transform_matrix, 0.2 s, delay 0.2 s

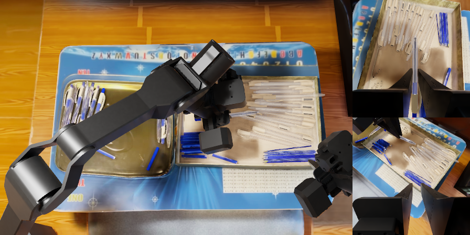R 199 -233 137, 45 34 -83, 62 -78 1, 14. L 315 -74 66, 5 -54 -84, -99 -11 1, 6. Camera 27 29 913, 31 0 -95, 1 -100 0
right matrix: 0.645 0.621 0.445 0.199 0.520 -0.784 0.339 -0.233 0.559 0.013 -0.829 0.137; gripper: 0.014
left matrix: 0.096 -0.994 0.053 0.315 -0.833 -0.110 -0.542 -0.074 0.544 0.008 -0.839 0.066; gripper: 0.006

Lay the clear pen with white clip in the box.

right matrix: 0.645 0.621 0.446 0.199 0.520 -0.784 0.339 -0.233 0.560 0.013 -0.828 0.137; gripper: 0.013
left matrix: -0.090 -0.994 -0.060 0.317 -0.824 0.108 -0.556 -0.116 0.560 -0.001 -0.829 0.036; gripper: 0.000
